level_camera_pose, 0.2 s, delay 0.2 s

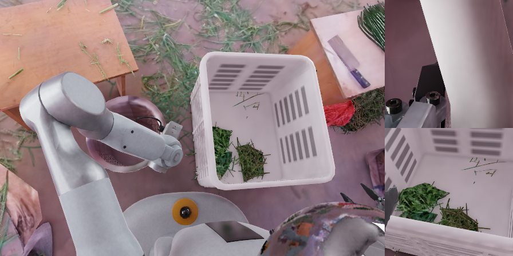R 689 784 45, -34 50 79, 94 13 32, 92. L 107 1090 224, 2 97 26, 91 9 -40, 23. Camera 1307, 21 94 26, 98 -22 0
R672696261466550579594513532092 L527772306502597526591509460023

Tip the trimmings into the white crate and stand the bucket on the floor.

L522786304492595530588521458000
